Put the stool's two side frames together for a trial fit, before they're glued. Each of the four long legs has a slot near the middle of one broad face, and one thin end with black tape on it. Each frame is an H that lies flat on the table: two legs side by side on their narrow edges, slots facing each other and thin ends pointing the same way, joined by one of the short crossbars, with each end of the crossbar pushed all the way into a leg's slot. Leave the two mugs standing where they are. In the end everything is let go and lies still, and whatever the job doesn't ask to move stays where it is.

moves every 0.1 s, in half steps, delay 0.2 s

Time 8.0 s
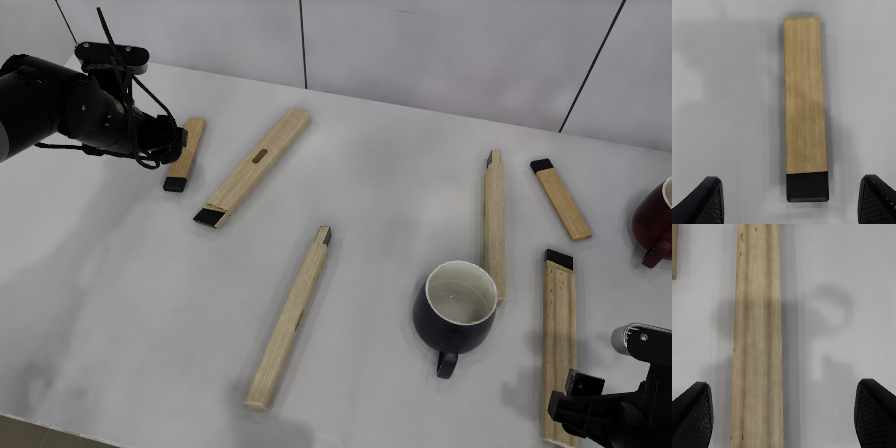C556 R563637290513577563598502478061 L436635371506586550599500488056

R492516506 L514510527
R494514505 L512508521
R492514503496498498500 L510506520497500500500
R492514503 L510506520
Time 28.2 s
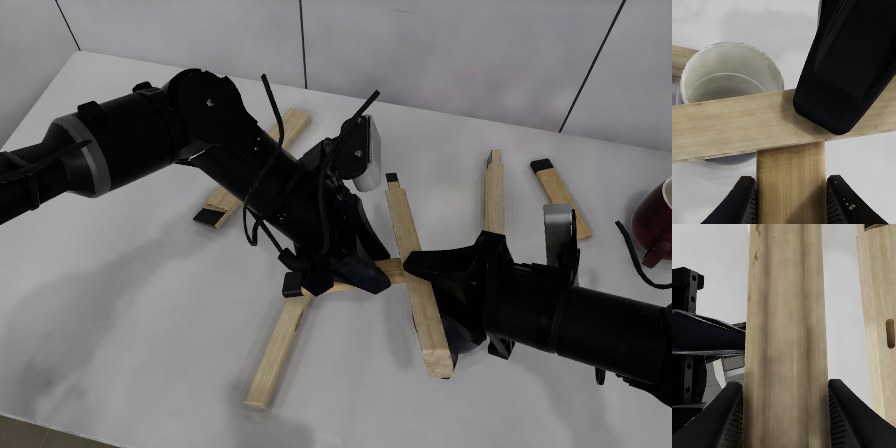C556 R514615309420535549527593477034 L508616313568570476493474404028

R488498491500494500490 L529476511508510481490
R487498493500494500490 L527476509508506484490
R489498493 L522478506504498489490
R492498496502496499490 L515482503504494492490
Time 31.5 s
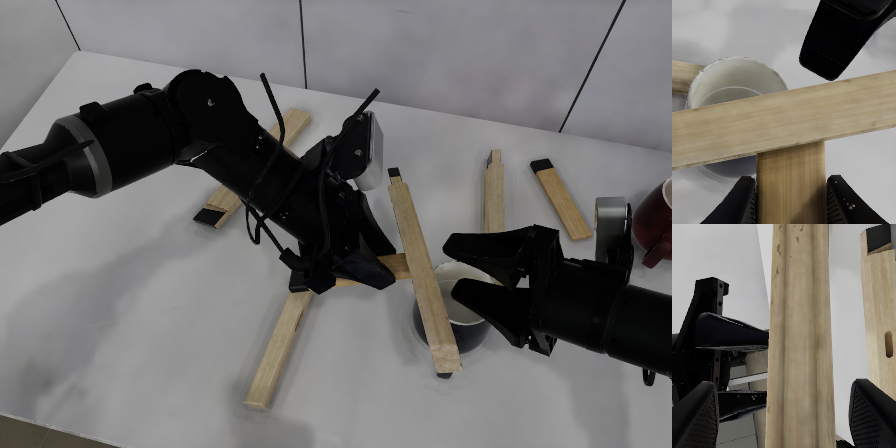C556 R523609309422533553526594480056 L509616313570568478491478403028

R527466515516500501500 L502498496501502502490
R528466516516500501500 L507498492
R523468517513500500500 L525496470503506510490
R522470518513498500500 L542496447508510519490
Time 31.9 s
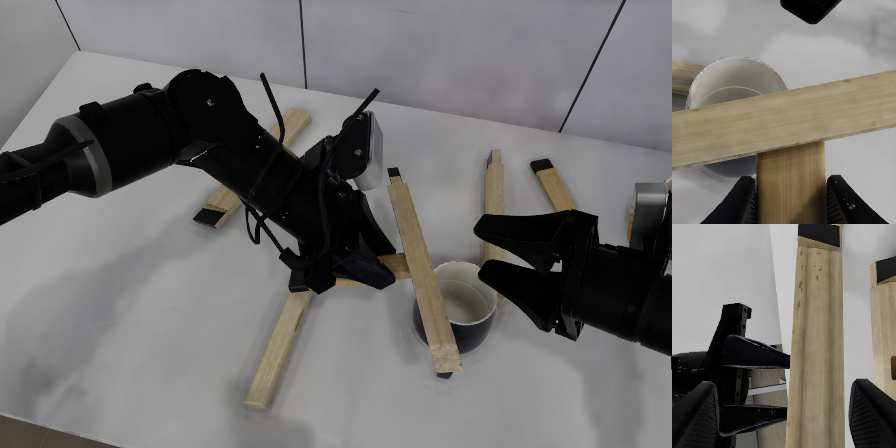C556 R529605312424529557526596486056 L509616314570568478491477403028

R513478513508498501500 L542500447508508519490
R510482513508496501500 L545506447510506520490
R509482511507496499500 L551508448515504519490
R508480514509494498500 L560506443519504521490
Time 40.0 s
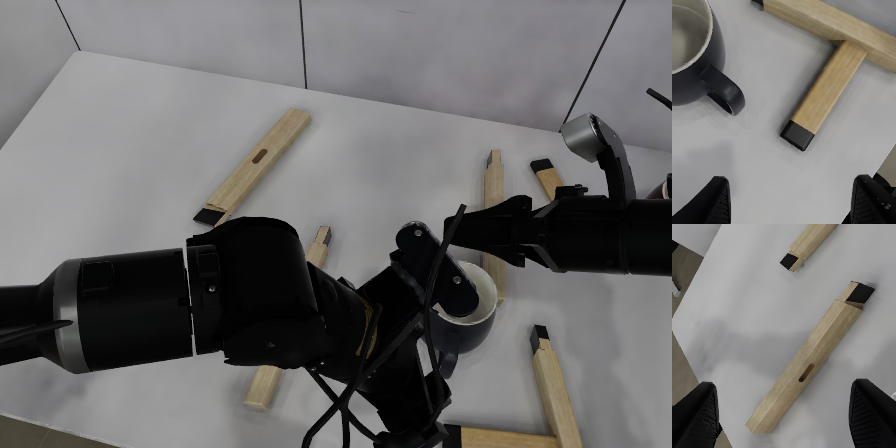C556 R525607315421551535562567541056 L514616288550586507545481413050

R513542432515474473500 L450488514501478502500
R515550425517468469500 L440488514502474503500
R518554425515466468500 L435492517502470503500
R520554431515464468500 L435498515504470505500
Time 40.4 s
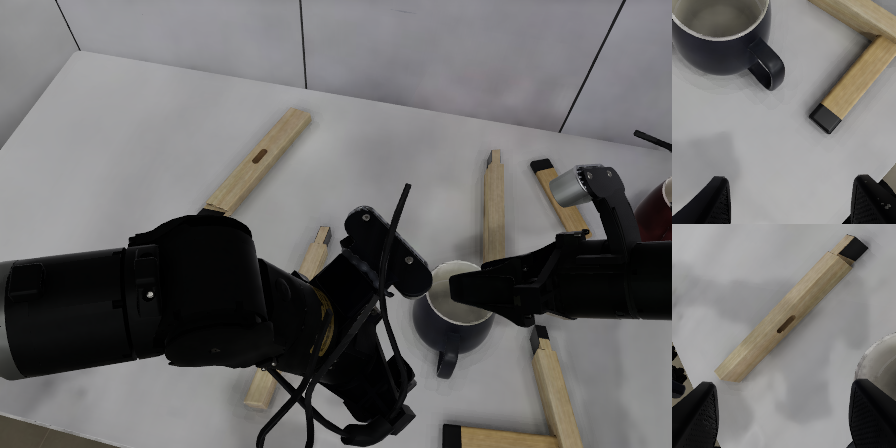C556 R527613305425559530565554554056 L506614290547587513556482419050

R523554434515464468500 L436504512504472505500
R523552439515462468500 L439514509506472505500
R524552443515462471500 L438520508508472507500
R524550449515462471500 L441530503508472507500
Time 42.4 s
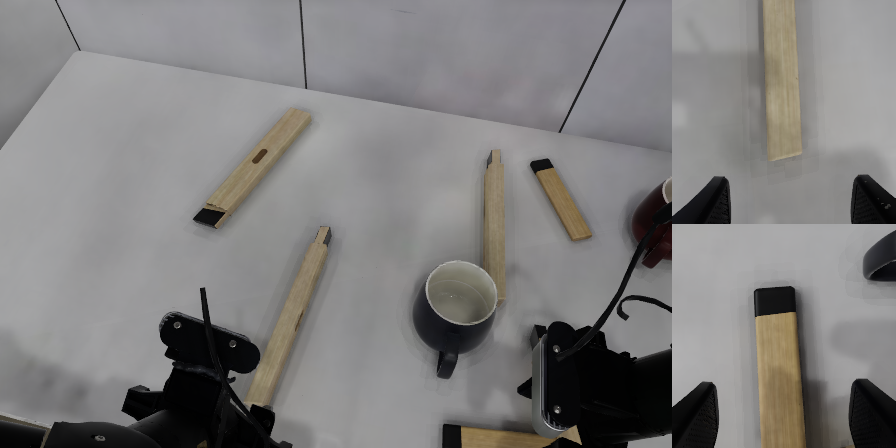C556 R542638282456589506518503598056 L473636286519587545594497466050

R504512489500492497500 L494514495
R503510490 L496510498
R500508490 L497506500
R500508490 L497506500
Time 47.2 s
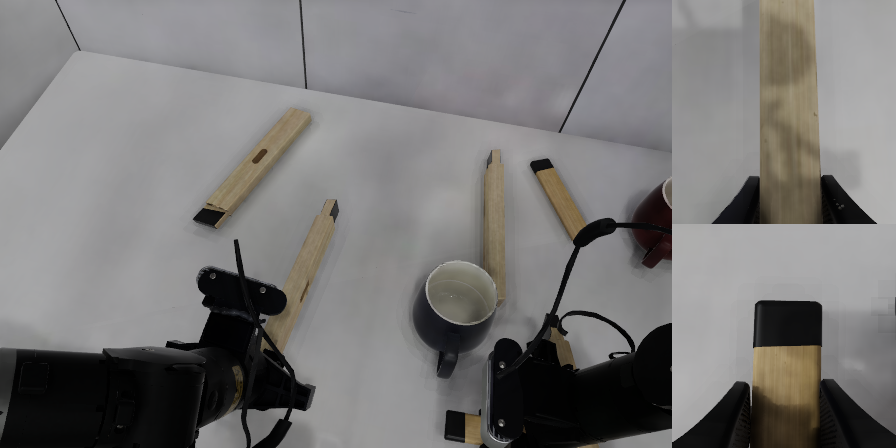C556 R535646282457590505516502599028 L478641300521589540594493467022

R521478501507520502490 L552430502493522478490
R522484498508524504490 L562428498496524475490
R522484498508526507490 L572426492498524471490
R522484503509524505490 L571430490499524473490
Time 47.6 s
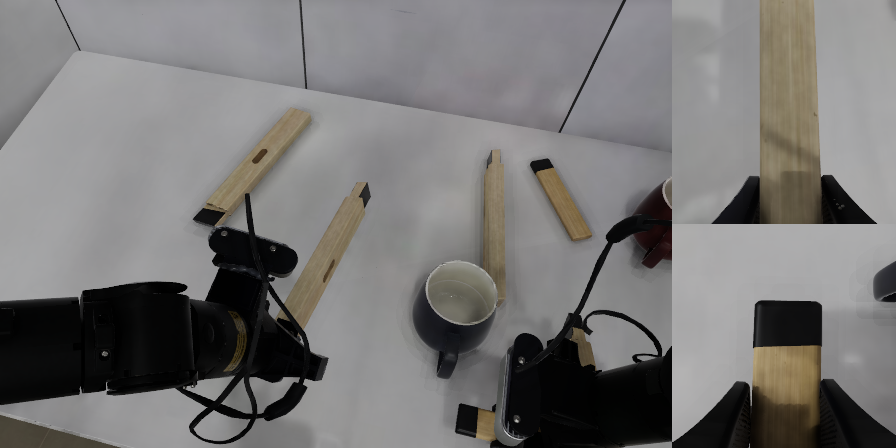C556 R538643281457590510525501597028 L485631302532589531589482459022

R525484506509526505490 L576434484501524472490
R526484505511526504490 L581438480501526472490
R526484505511526504490 L581442480502524473490
R530484502511526504490 L588450473502526476490
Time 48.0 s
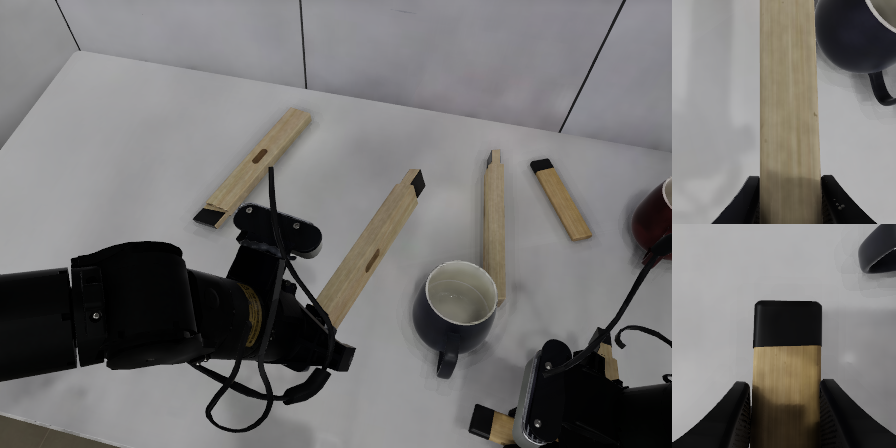C556 R541642280456588518537500593028 L495623300547585526581471449022

R534482501511526504490 L593456466503526478490
R537482502511526504490 L593462460503528478490
R542482498512524503490 L594478458505528481490
R546482497514524505490 L593492456506526485490
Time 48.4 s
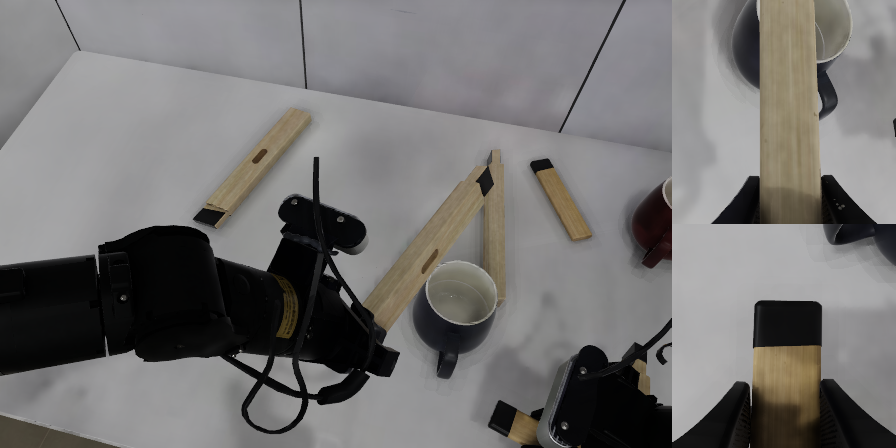C556 R546641280456586526549499587028 L505619297556580520572464441022

R545482496514520505490 L588500454509526488490
R539484495511518504490 L577520458509524495490
R533486497511518504490 L567534463513522500490
R532488498510516503490 L561544468512520503490
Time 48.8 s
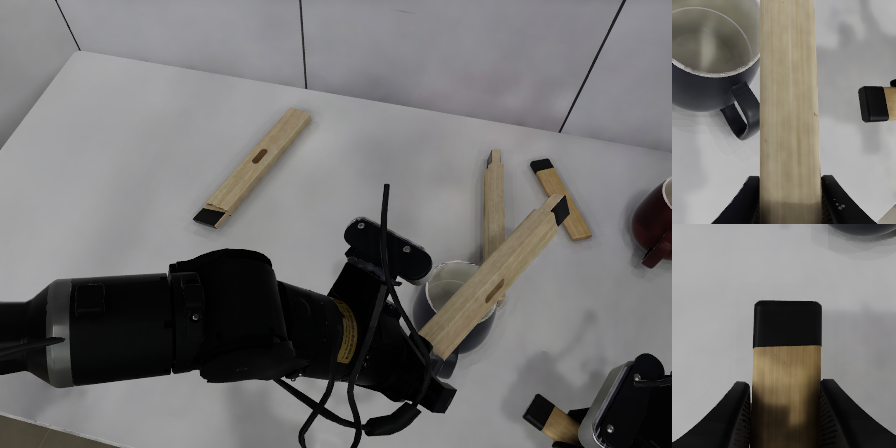C556 R553639280459584537561495579028 L518621292562578514563462432022

R516490505507512502490 L548546478515518506490
R503492510506506501490 L537540486515516506490
R495494514 L530532490514514505490
R497496515506504501490 L525524490512512503490
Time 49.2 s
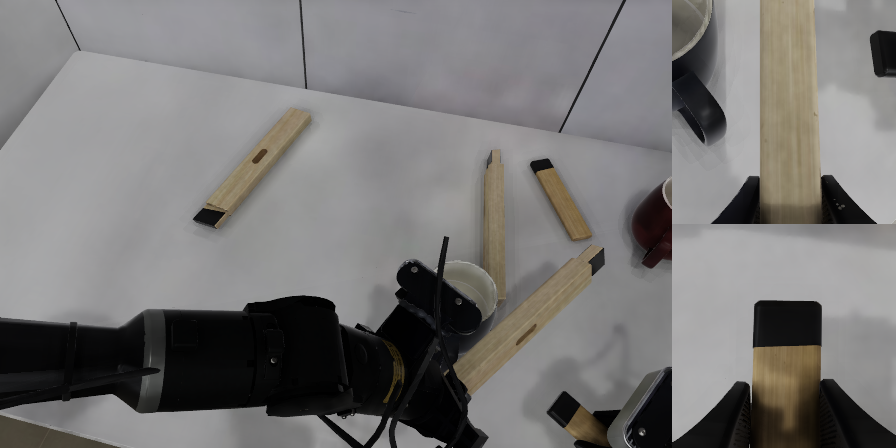C556 R558639280461582543568494573028 L524632288557581512559470425022

R499496516503504500490 L524516492510510500490
R501496512 L523504490508508497490
R500496510 L521500491506508498490
R500494513 L518500491506508498490
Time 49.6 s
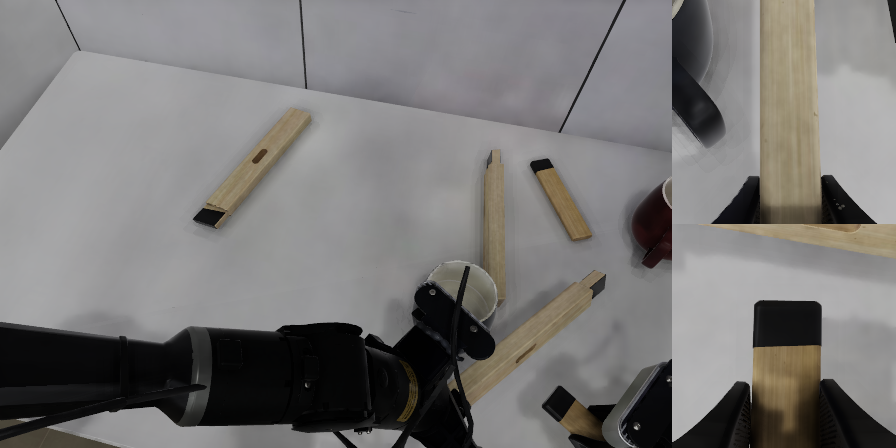C556 R557639281460581543568495573028 L526639288553584514557477421022

R500494513 L517502492506508498490
R501494514 L515500493506508498490
R501492514504504499490 L515502493506508498490
R501492514504504499490 L515502493506508498490
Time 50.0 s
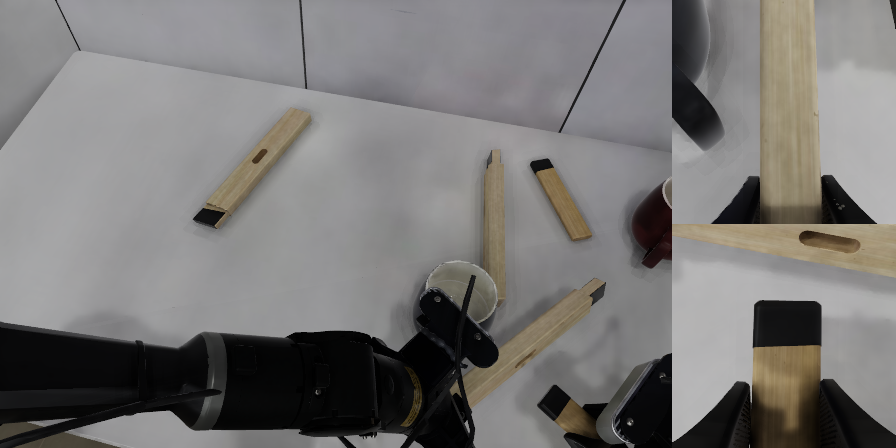C556 R556640282460581542568495573028 L526641288552584514556479420022

R503490513 L515496491506506498490
R503492510 L515492491505506496490
R502490509 L515488491504504495490
R502490509 L514486492502504496490
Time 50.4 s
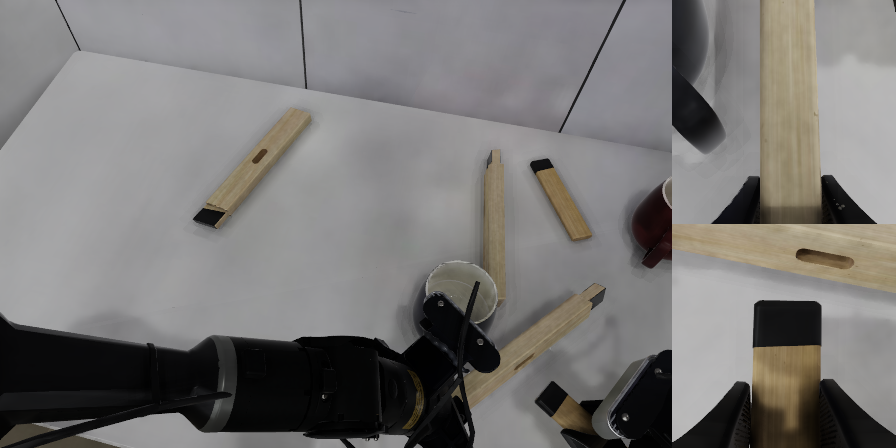C556 R556640283460581543569495572028 L526643288551585515555482418022

R503490508 L514486492502504496490
R503490508 L513486490502504496490
R503492508 L511488491
R502494506 L509492495
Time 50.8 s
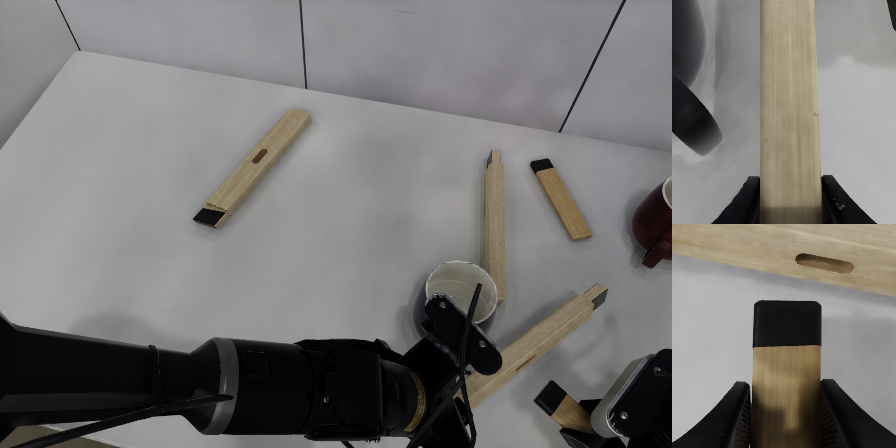C556 R556640283461581543569496572028 L527643288551585515555482418022

R502496503 L504494499
hold
hold
hold
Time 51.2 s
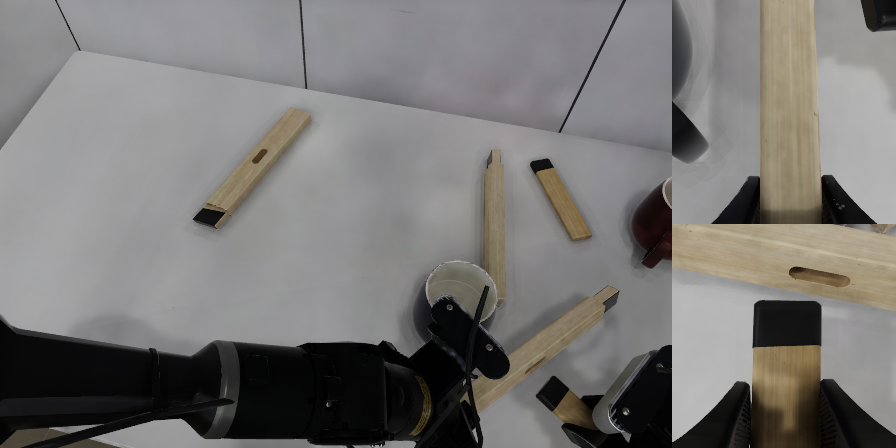C556 R556639284461581544570495571028 L528642287552584515554482418022

R498500507
R495502514502496499490
R493504521
R492508522
R493510523498498501490
R494510522
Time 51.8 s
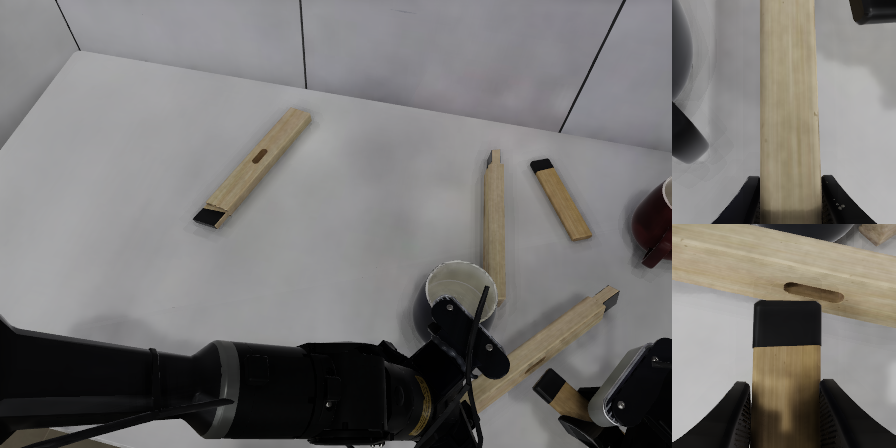C556 R555639286461580545569493572028 L528642287552584515554482418022

R497512515
R499514508
R499516506497498500490
R501518504
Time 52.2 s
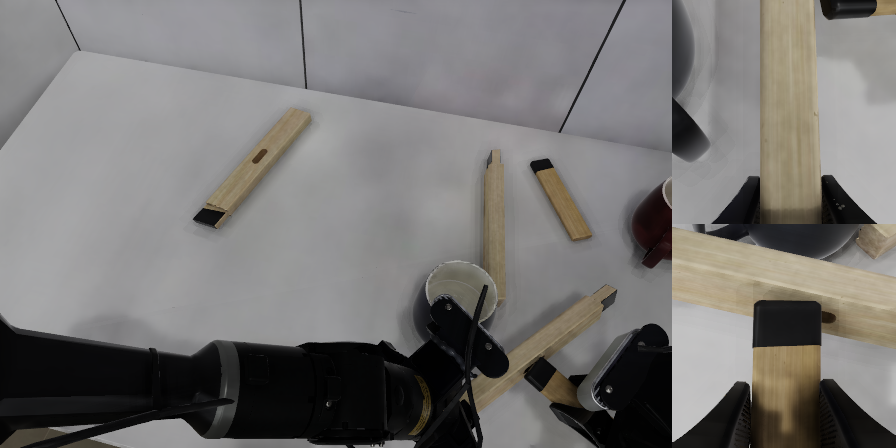C556 R554640289460580545568493573028 L528642287552584515554482418022

R501520504 L503498498
R501520504 L503498498
R500522503 L505498496
R500522500 L505496494
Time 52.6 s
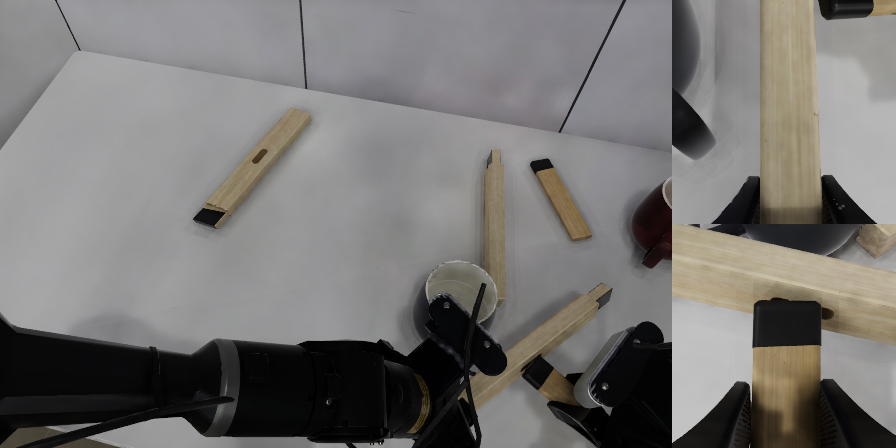C556 R554641290460580544567493574028 L527642287551585516555482419022

R506518501 L505496494
R510510503 L505496494
R512504506 L505498494
R513500507 L504498495
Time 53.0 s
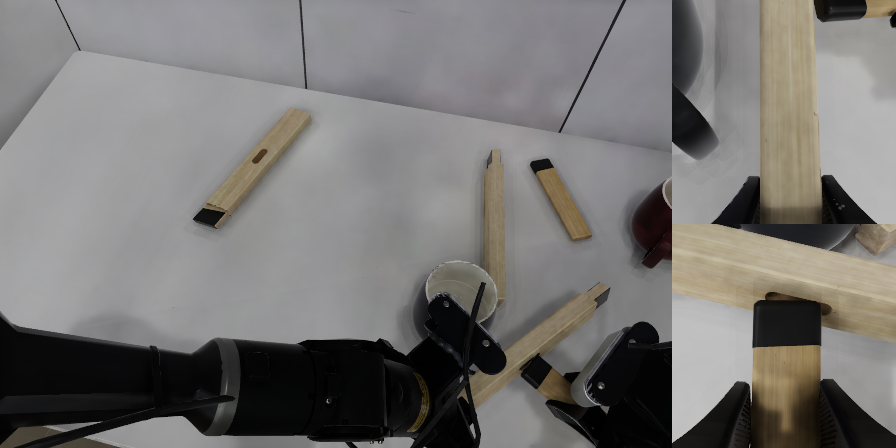C556 R555643290460581544567493574028 L527642288551585516555482418022

R512498509
R515496509
R517496509500498500490
R517496509
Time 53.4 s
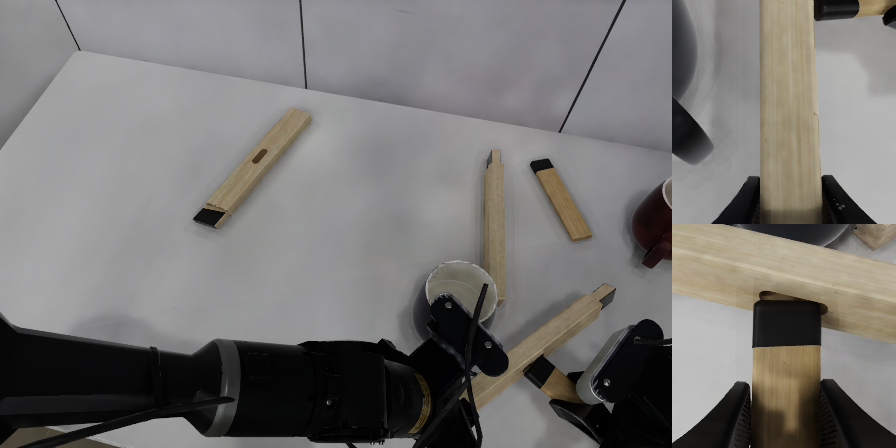C556 R556643291459581543567494574028 L528642287552584516554482418022

R515498509
R512498509 L496502498
R512500509 L496502498
R512500509 L497502500
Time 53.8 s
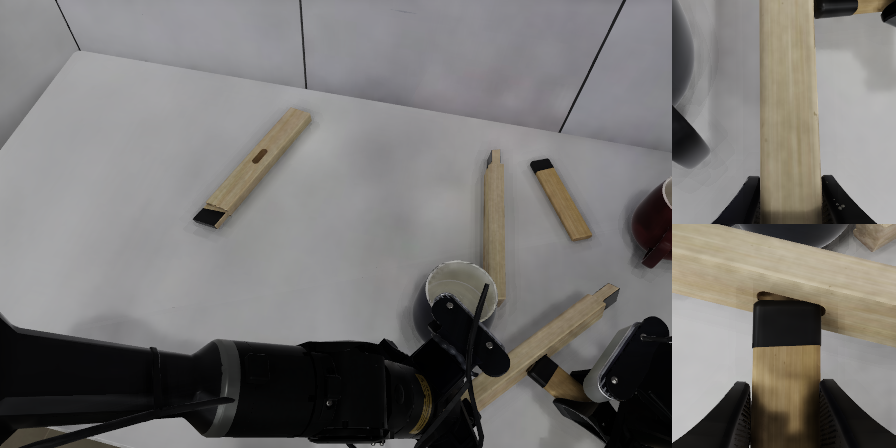C556 R556642291458580542566495575028 L528642287553583516554481418022

R512498509 L497502500
R511500507 L497502500
R508500507 L497502500
R508500507 L497502500
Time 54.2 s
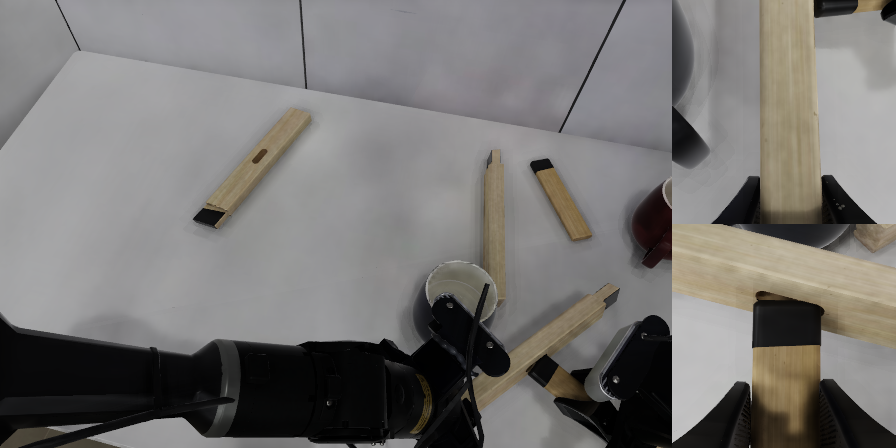C556 R557642291457580541565495576028 L528642287553583516554481418022

R508500507 L497502500
R505498506496504495490 L497504500
R502496509491504492490 L497504500
R499494511487504490490 L497502500
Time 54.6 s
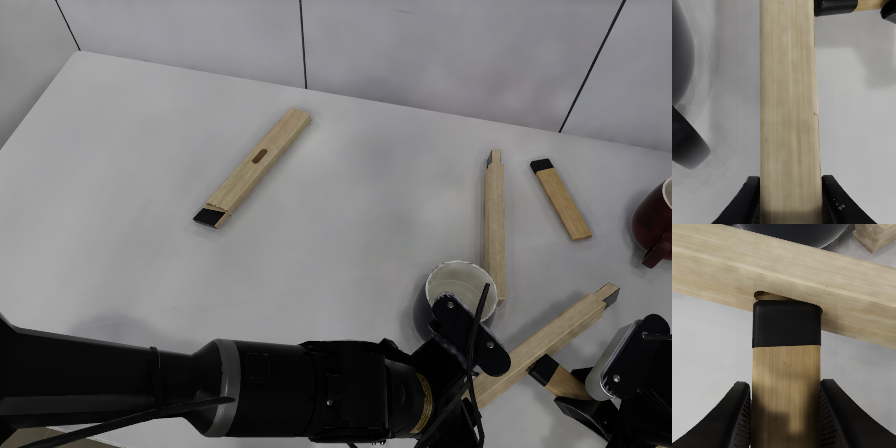C556 R557642291457581541565495576028 L528642287553584516554482418022

R497492512486506488490
R494492512485506487490
R491492512485506487490
R487492513485506487490 L501500494
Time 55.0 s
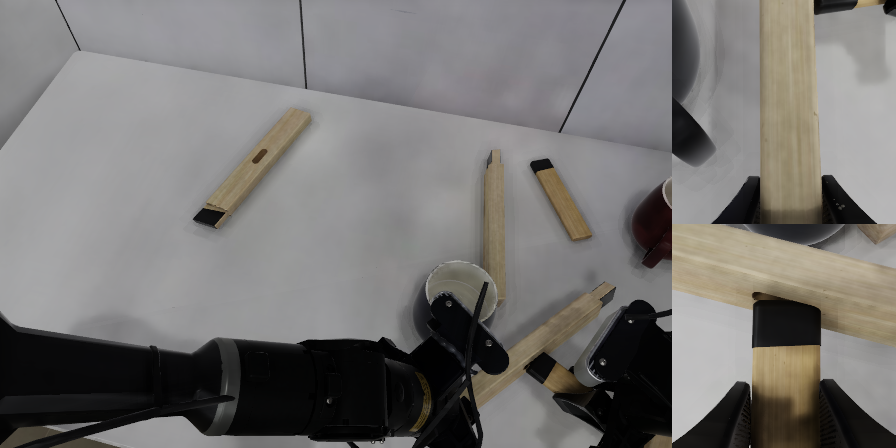C556 R556642292463587534565498576028 L528642288552584516555482418022

R486492511486506488490 L504500495
R482490509485508487490 L505498494
R476488508485508487490 L507498492500504497490
R474486512491510489490 L514494482499508493490
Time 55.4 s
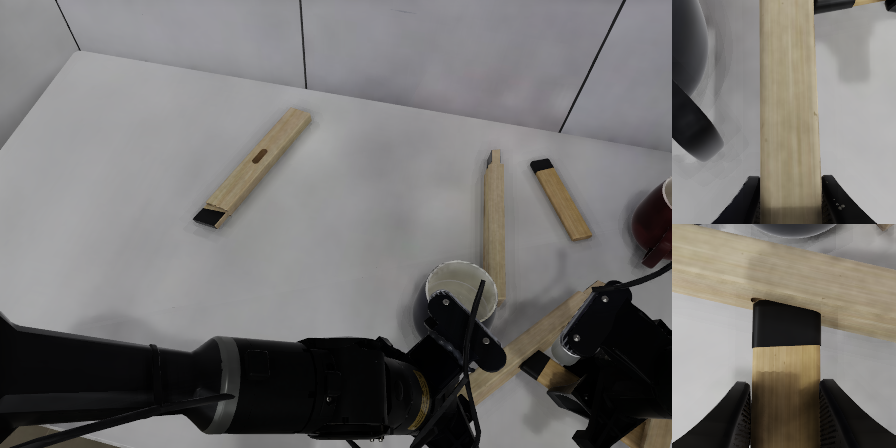C556 R555641292470592526567501575028 L527642288551585516556482419022

R472484516499510496490 L522490473497514490490
R468484520504510499490 L529486465495518486490
R465480527508508501490 L537482456494520482490
R470478530508496501490 L538482461497520482490
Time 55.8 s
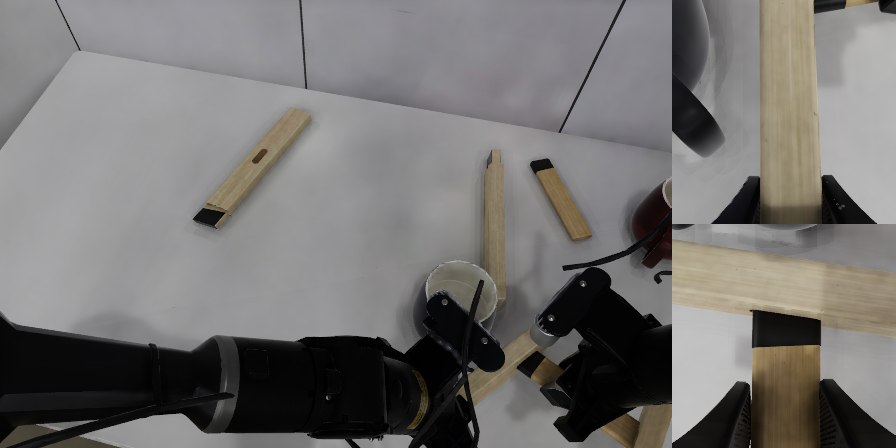C556 R554641292477595519572503569028 L526643288550585515556482419022

R476476534510482503490 L537482463501518484490
R480478536514472505490 L534480466503520485490
R485482532513468507490 L530484470506516488490
R482484526521484511490 L528484471506518488490
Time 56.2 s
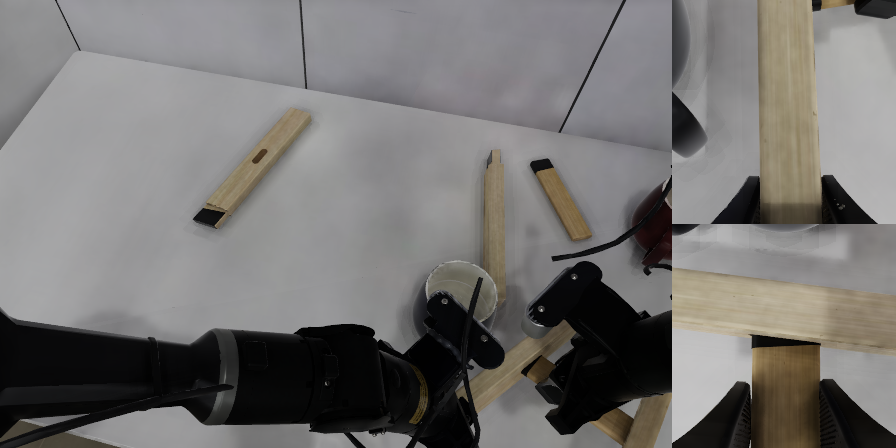C556 R553641293479596516572504569028 L527642287552585511554476419022

R479486522527502515490 L528484471507518489490
R475488517529516515490 L528486471507518489490
R474488515530524512490 L528486471506516488490
R477484523522510508490 L529484472505514486490
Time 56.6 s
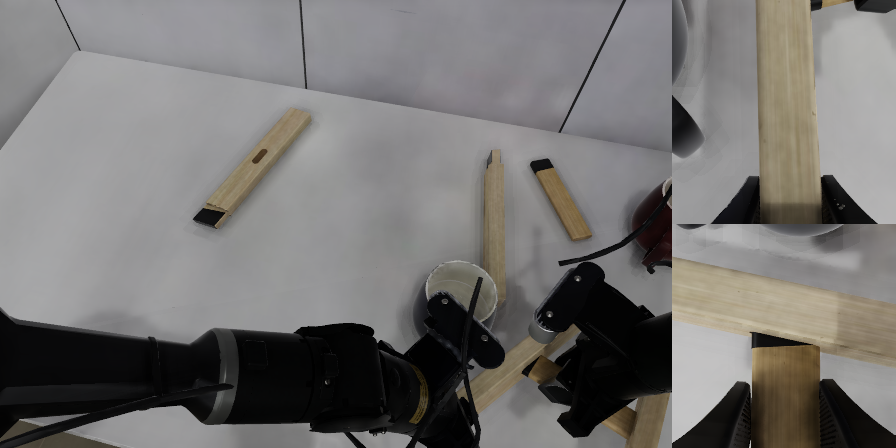C556 R553641293474595517567505574028 L527642286552585510554476419022

R482478529512496506490 L532480473502510486490
R484476535507482502490 L533480474502508486490
R485474537503476500490 L532480473502510486490
R486476534508482501490 L530480474502512486490
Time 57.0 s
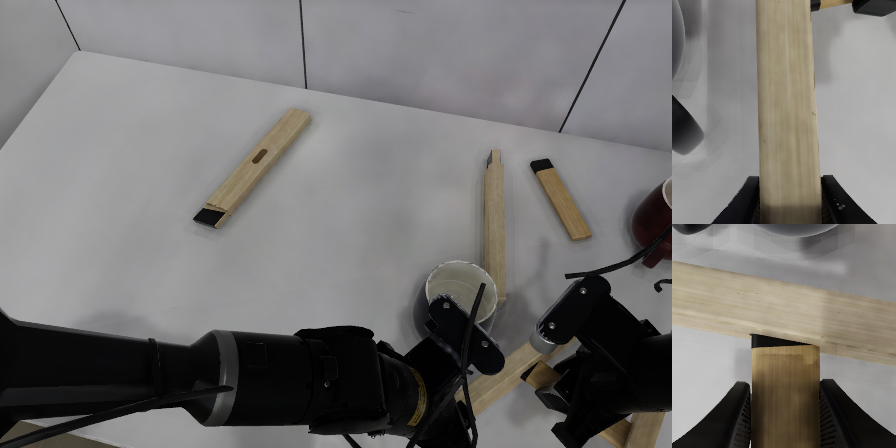C556 R553642292473594521570504571028 L527643286552585510552478418022

R485478529511488501490 L530482474505514486490
R486482521514496502490 L524486479508512491490
R489484516513500500490 L519488485509510493490
R490484513512504499490 L514490489509508495490
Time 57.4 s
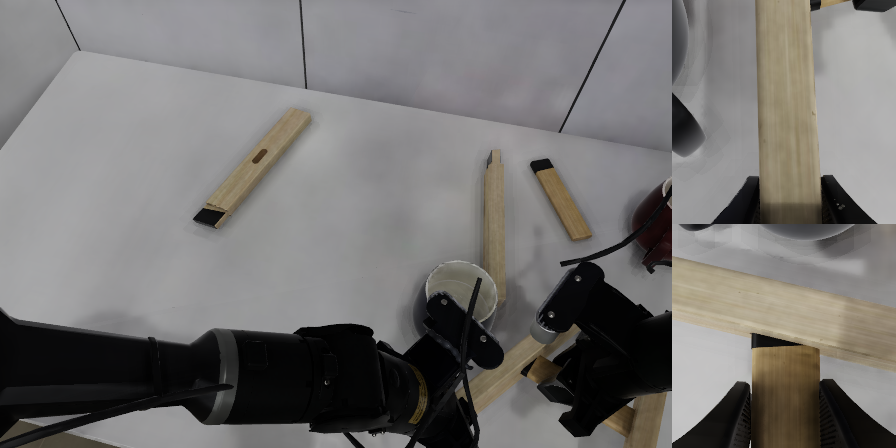C556 R553641294472595516565506576028 L527643286553584510554476419022

R489486511512504499490 L514490489509510495490
R491488507510504500490 L511492491508508497490
R492490503509506498490 L506494495506504498490
R493494501507506499490 L503496498507502499490
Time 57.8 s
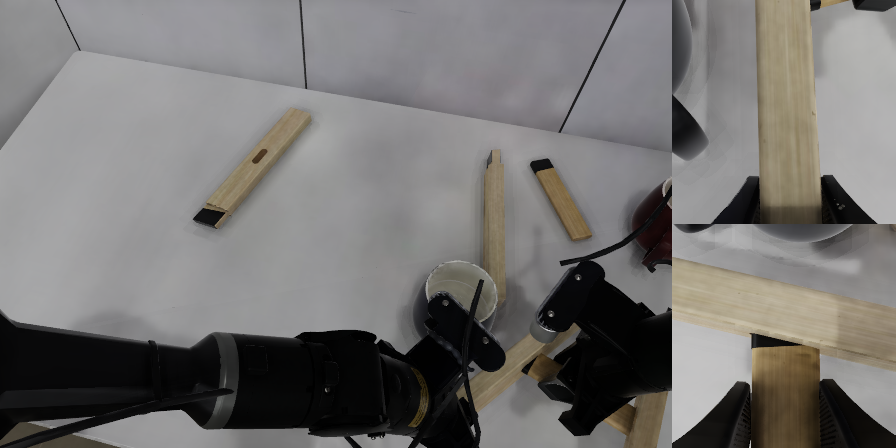C556 R553641294473595517565505576028 L528642287552584512554478419022

R496494498506508498490 L500498503506500501490
R494496499504506499490
R494496499504504499490
R494496499
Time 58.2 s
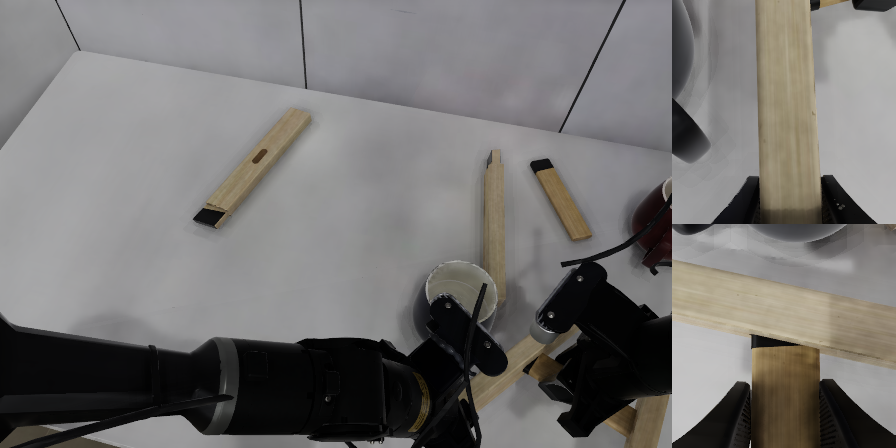C556 R553640294475595519567503574028 L528642287552584515553481418022

R494496499
R494498499
R494498499
R494498499
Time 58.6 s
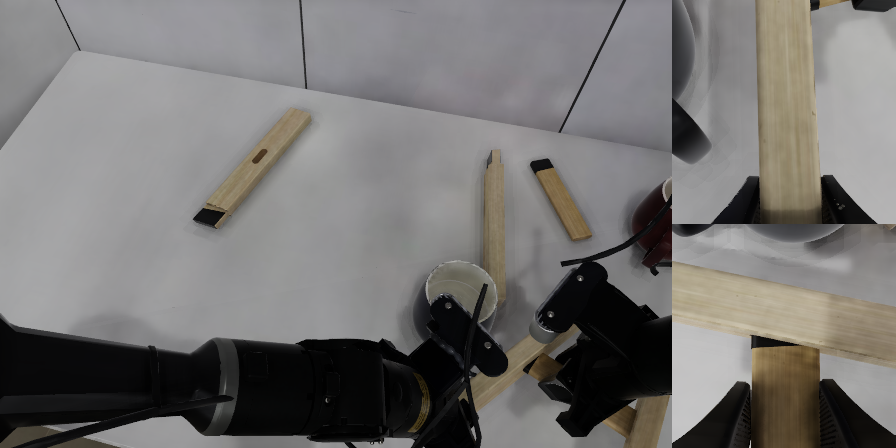C556 R553640294475595519568503573028 L528642287552584515553481417022

R496498501
hold
hold
hold
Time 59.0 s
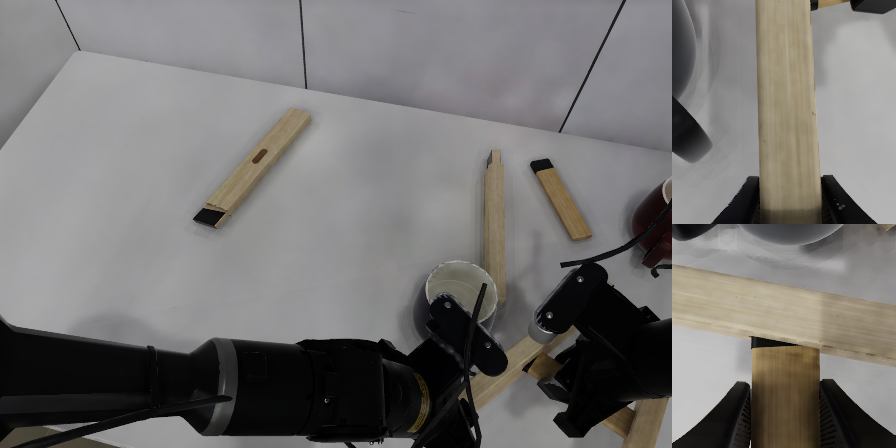C556 R553640294476595521569502572028 L528642287552584515554481418022

R499498498500498500538
R499500498500498500538
R498500497500498500531
R499504493496500501512 L502500506
R499506493 L505498506
